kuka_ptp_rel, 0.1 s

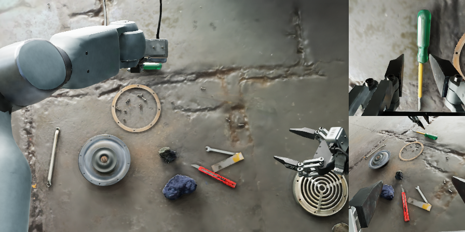R joints -71 29 7 84 48 1 -56, 357 -239 237, 29 84 -46, 83 -46 -33, 86. L joints -15 -81 117 -51 -66 20 17, 594 126 77, 25 -3 -97, -96 -8 -25, 32. Camera 136 -5 1332, 24 2 -97, 8 -100 0

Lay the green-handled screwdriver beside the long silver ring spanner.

R: GRIP(86.9)
L: PTP_REL {A1 1.34, A2 -0.58, A3 -0.04, A4 2.05, A5 0.18, A6 -0.44, A7 0.36}
L: GRIP(32.5)
